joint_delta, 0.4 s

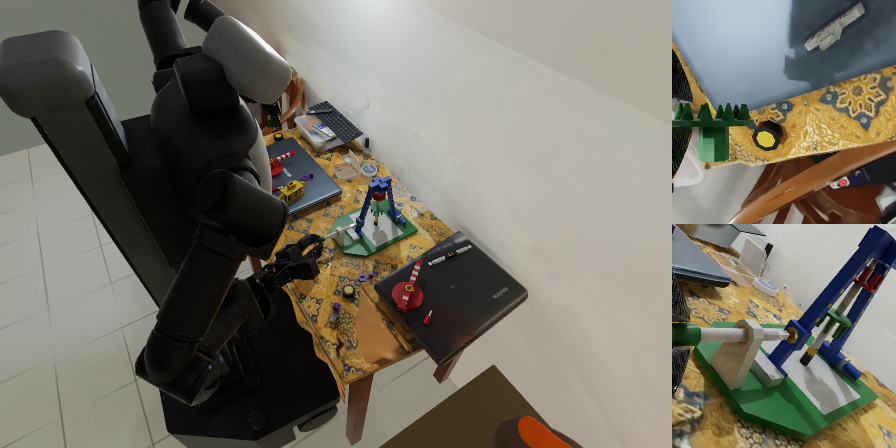R joints 46 -26 34 -121 -48 -16 -2, 226 -18 56, 82 47 -32, 5 -62 -78, 16. L joints -5 115 -26 -132 -61 -42 -51, 301 489 162, 26 43 -86, 19 85 48, 15. Camera -62 -707 959, 30 60 -74, 89 -45 0

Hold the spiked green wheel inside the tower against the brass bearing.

R487503498498493513492484 L500500500500500500500485
